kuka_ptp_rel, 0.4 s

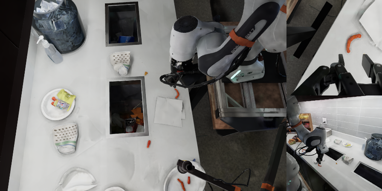R joints 9 -15 14 -171 26 154 54, 278 121 69, -8 11 -99, 83 56 0, 37. Camera 431 499 904, 0 -36 -93, -100 0 0

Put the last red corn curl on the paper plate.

PTP_REL {A1 -0.47, A2 2.21, A3 2.46, A4 -0.56, A5 -1.87, A6 3.91, A7 3.37}
GRIP(30.5)
